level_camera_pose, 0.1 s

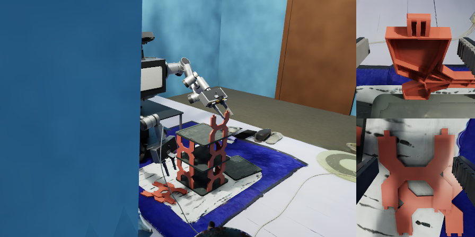R -36 755 1242, 25 97 -2, -59 14 -80, 56. L 270 481 1372, 52 60 -61, -76 0 -65, 66. Camera 938, 0 34 94, 100 0 0
R491689560525597498441514420056 L567620593552560439424500435066

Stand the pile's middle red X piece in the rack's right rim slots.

L564612596552559439424500435070
